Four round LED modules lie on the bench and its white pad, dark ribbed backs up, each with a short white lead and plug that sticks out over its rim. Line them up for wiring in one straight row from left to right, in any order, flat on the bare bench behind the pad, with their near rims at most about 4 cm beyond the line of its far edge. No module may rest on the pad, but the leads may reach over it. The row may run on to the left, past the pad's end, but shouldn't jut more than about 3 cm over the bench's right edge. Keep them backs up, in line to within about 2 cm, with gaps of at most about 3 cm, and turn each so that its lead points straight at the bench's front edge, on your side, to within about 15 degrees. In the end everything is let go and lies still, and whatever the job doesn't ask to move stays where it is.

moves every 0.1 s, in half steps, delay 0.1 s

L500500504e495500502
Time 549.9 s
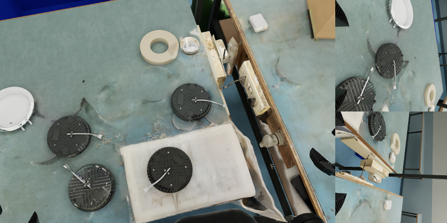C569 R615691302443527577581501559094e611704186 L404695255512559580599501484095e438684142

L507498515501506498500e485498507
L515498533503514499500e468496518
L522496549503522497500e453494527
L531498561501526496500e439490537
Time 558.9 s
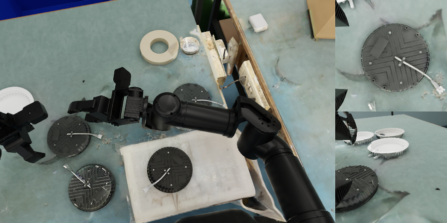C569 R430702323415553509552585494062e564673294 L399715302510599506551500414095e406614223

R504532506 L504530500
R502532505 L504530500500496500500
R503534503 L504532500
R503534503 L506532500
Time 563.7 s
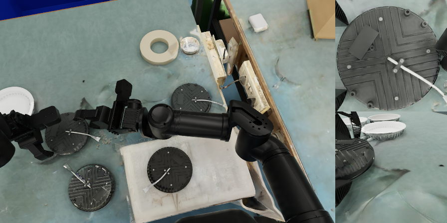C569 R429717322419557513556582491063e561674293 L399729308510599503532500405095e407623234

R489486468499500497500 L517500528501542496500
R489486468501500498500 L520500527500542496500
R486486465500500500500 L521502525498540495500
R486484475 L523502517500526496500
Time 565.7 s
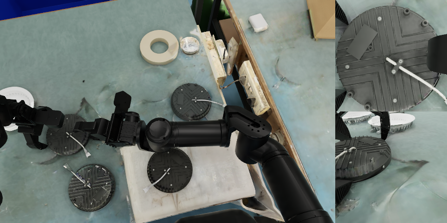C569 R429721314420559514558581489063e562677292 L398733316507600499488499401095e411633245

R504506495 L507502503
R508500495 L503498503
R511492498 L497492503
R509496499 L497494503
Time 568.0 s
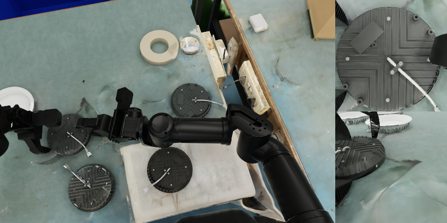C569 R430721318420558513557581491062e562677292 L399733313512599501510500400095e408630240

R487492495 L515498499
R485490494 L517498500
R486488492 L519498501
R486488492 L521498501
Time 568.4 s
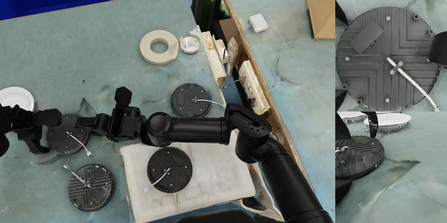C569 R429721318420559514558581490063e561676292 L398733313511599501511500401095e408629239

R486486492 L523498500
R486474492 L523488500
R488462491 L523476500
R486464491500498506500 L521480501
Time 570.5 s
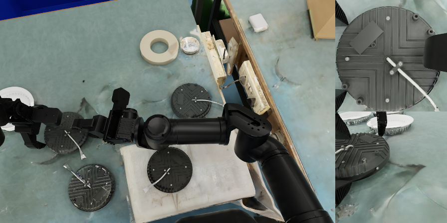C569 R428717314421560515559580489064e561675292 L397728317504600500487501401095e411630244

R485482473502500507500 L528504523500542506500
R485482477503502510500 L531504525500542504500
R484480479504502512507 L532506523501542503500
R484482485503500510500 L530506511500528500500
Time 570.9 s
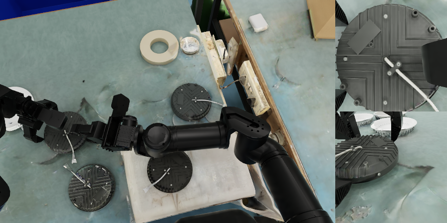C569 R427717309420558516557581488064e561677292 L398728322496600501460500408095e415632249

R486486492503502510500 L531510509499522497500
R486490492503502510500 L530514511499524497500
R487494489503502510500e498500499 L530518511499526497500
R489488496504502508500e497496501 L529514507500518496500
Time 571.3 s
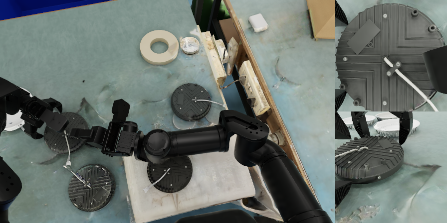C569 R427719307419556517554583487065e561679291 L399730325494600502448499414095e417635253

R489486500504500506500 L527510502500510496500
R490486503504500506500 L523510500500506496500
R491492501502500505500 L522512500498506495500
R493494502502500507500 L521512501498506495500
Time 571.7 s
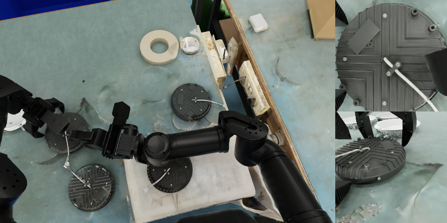C569 R427719306419555517554583488065e561679291 L399731325495600503446499416095e418637254

R495496502502500505500 L519512501498504495500
R495498502 L520510503
R497498501 L518506503
R497498501 L516504504
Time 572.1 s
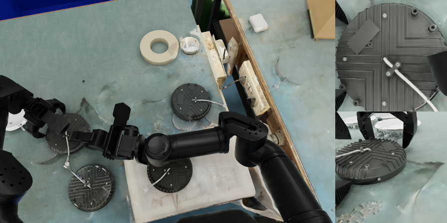C569 R427720306418555517553584488064e562680290 L400733325495600502445499416095e419639255

R498498499 L514504503
R501498498 L511504504
R501500498 L511504504
R500502496 L509504504
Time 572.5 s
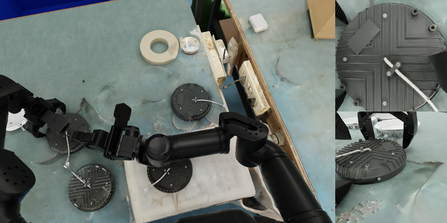C569 R427720306418554518553584489063e562680290 L400733326496600501445499417095e420641256

R500504496 L509504504
R505498493 L504498508
R510494491 L498492510
R507496492 L496494509
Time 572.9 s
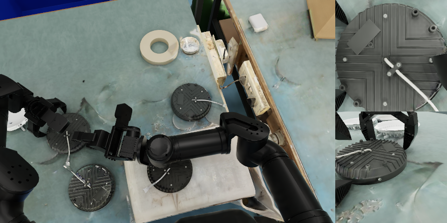C569 R428720306417553518552585489062e563681291 L400732327498600501444500417095e421643257

R501500496 L497498503
R501502498500500500514
hold
R499502497500500500496
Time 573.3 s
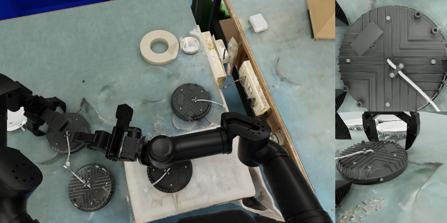C569 R428719305417553518552585489071e564681291 L400732327498600501444500417095e421644258

R499502497500500500490
R501502498500500500490
R501504498
R499504497
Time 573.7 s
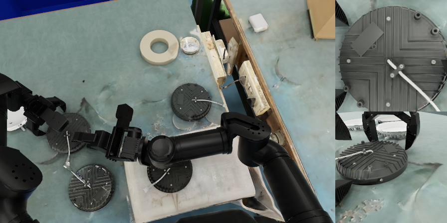C569 R428719305417553518552585489062e564681291 L400732327498600501444500417095e421643258

R499504497
R499504497
R501504498
R501504498
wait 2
R501490498 L500490500
R501478498 L500478500
R499468497 L500468500
R500464500 L501468498
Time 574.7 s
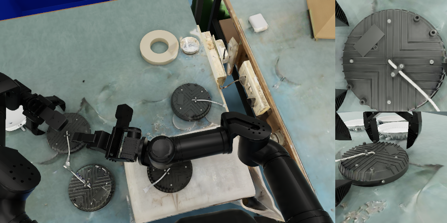C569 R428716305417553518552585489062e564680291 L400729327497600501444500417095e421641257

R500466500 L501470498
R503472493498498499500 L505476491499502497500
R506478483498498495500 L510480485496502494500
R510488478498498493500 L512488479495502492500
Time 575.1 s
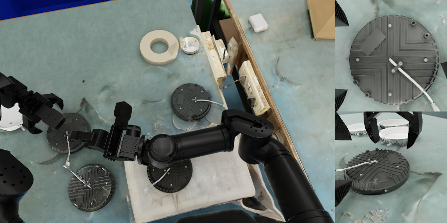C569 R429712303418555517554584489062e564678292 L401724325499600500443499418095e419638255

R509494471498496493500 L513494477496502492500
R511500470498496493500 L515496476496504492500
R511500472499496491500 L517498477494504493500
R511502472497496490500 L515500476494504493500
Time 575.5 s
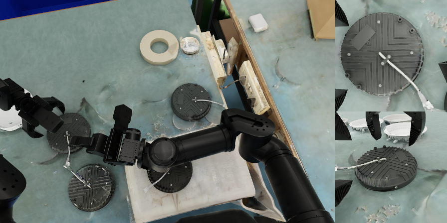C569 R431711298421559515558580489062e564676293 L404723321504600497441500419095e418636253

R511500472499496491500 L515500476495504492500
R510502467499496491500 L515498476495502492500
R508500467498496493500 L515498476496502494500
R508500467498496493500 L515498476
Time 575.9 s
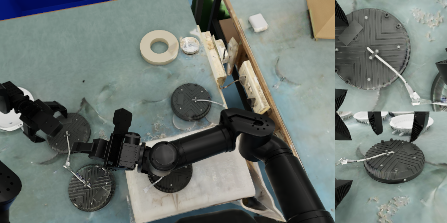C569 R434712293425564513563577489062e564675293 L408723316509599493439500420095e416635251

R510500467498496493500e496486505 L513498477499504497500
R510500467498496493500 L514498475
R509500469500496494500 L514500475500504500500
R510502467500496494500 L515498476
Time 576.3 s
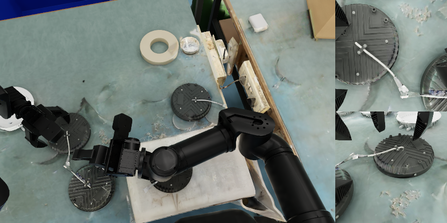C569 R436712287428568511567573490062e563673294 L410723311509599492438500422095e414630247

R510502467498496493500 L517498478500504500500
R510500467498494495500 L515498478
R509500469500496496500 L515498478501504498500
R511502470500496496500 L513498477
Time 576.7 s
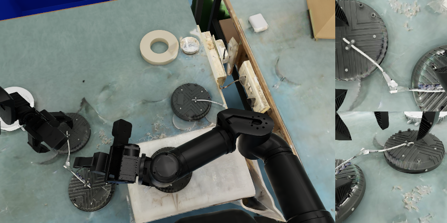C569 R438713282430571509570570491062e562673294 L413723307509599492436500424095e412626243

R509500469500496496500 L513500477500504500500
R509500469500496496500 L515500476
R510500467500496496500 L517498477
R512500468500496496500 L515498478500504500500
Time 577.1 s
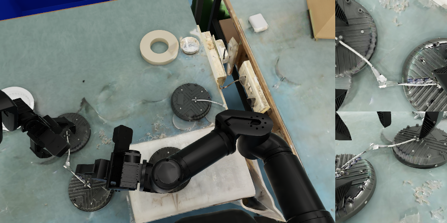C569 R440713276432573507573568492062e562672294 L416723302509599492434500425095e410623239

R511498470501496496500 L513498477
R511498470501494496500 L515498478501504498500
R510500467500494496500 L515500478
R509500469 L515500478498502499500
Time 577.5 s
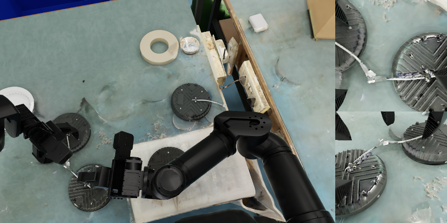C569 R443713271434575505575566494062e561672294 L419723298509599492432500427095e409621235

R512500468499496497500 L515500478498504499500
R512500468 L513500477
R511500470501496498500 L513500477500502500500
R511502470 L515498478500504500500
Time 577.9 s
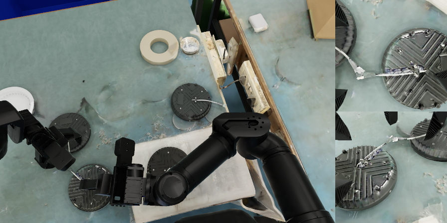C569 R445713265435576504576565495062e561672294 L421723293508599491431499428095e408619232

R510502474501496498500 L513498482
R509500476 L511500483
R508498479501496498500 L508500484500502500500
R506500479 L509500486
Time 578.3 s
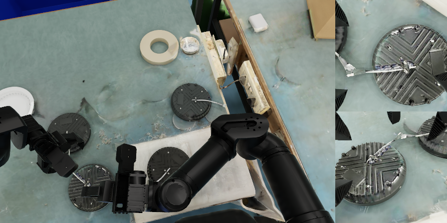C569 R447713261436577503577564497062e560673293 L424723290508599491429499429095e407618229

R506500483499498497500e496512494 L509500488
R505500487e498512495 L505500491
R502498488 L503500493501502498500
R503498486 L505500493
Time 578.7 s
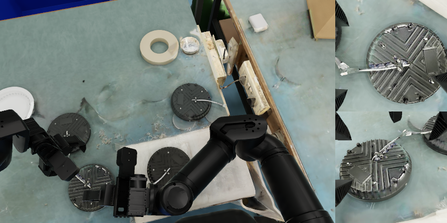C569 R448714259437578502578563497062e559674293 L425723288508599491429500430095e406618227

R504500484500498500500 L506500489
R504502484 L505500491
R504500489 L505500493
R504500489501496498500 L505500493500502500500
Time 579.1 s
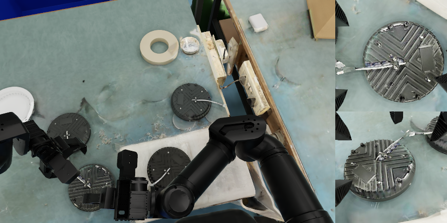C569 R448713257437577502577563497062e559674292 L426723287509599491428500430095e406618226

R504500489 L503500493
R504500491e500510496 L503500493
R504500489e500512496 L502500494
R502500488 L504500495
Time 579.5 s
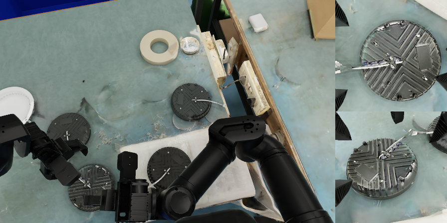C569 R449714255438578502578562499062e559674292 L427723285509599491428500431095e405617225

R502498490 L504502495
R502500490 L503502493500502500500
R502502488 L503500493
R504502489 L504500495
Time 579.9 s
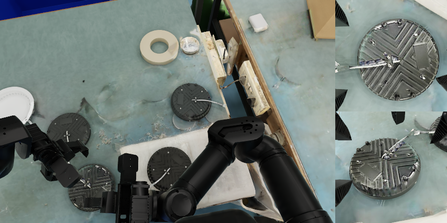C569 R450714254437578502578563498062e559675292 L427723284508599491427500432095e405617224

R504500489 L504500495
R504500491500496500500 L502500494
R503500493 L501500496
hold
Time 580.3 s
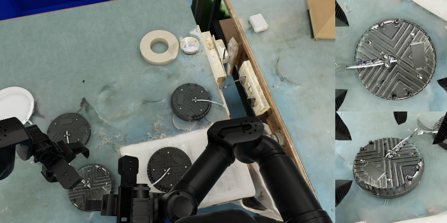C569 R450714253437578501578563500062e559675292 L428723283509599491427500432095e405617223

hold
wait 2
R501512498 L501512498
R501524498 L501524498
R501534496 L502532494
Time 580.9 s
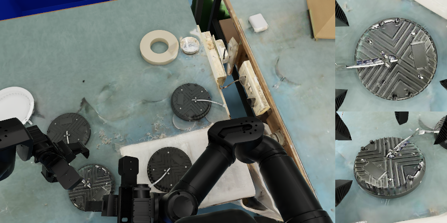C569 R450715252437578500578563500062e559676291 L427725283508599492427500432095e405618224

R500532500 L504530495
R502530501 L505526498
R502526501 L504524500
R502524501 L503522499
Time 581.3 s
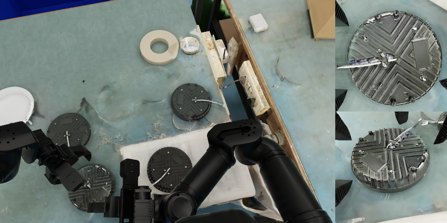C569 R451721251437578500578563500062e560679290 L428730282509599491427500431095e405620225

R500516500e505522491 L503516499
R495512507e504522491 L506510496
R492510510 L511508493
R491506514 L511506493
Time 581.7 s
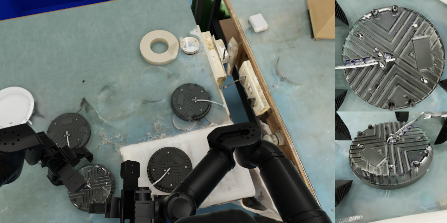C569 R450724252437578500578563500062e561681289 L429733282508599491427500432095e404621226

R492502510 L507502494
R493500506 L504500495
R491496507 L507500494
R490494509e496510494 L510500491
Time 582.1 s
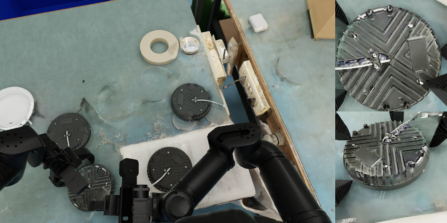C569 R449724253438578500578562500062e561682289 L429733281508599492427500431095e404621225

R489492511e496510492 L511500489
R487490512 L513500488
R485488516 L515502489
R485486516 L516502487
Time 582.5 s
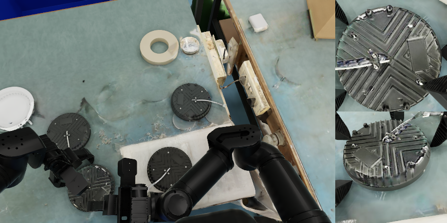C569 R449725252439579499579561500063e560683288 L429733281506600493428500431095e404620224

R485486518 L518502486
R487474518 L518490487
R487462518 L518478487497504497500
R487466517502504505500 L518482487498504495500
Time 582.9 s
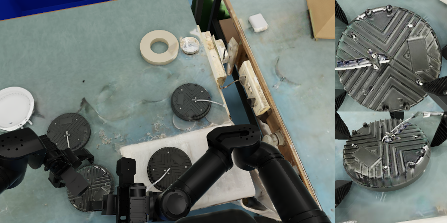C569 R449723252440580498580560501063e560683288 L429731281505600493428499431095e404620223

R487478517502504505500e497504497 L518494487496502494500
R487484517502504505500e499506497 L518502486496502494500
R487484518502504505500 L518502487496502494500
R487484518502504505500 L517502489498502495500
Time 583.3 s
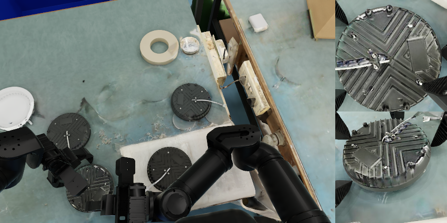C569 R449722252440580498580560500063e559683288 L429730281506600493428499431095e404619223

R487486518502504505500 L517502489
R487486518502504505500 L517502489
R487486518502504505500 L518502487497502497500
R487486518502504505500 L518502487495502496500
R487484518502504505500 L518502487496502494500
R487484518502504505500 L518502487498502495500
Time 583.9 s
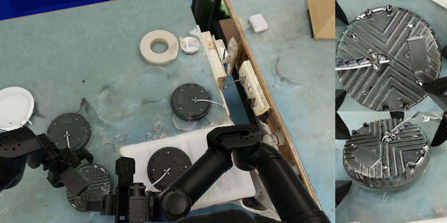C569 R449722252440580498580560500063e559683288 L429730281506600493428499431095e404619223

R489486519502504505500 L519502490498502495500
R489486519504504506500 L519502490498504495500
R487486518504504506500 L518502487496502494500
R487486518502504505500 L518502487496502494500
R487486518502504505500 L518502487498502495500
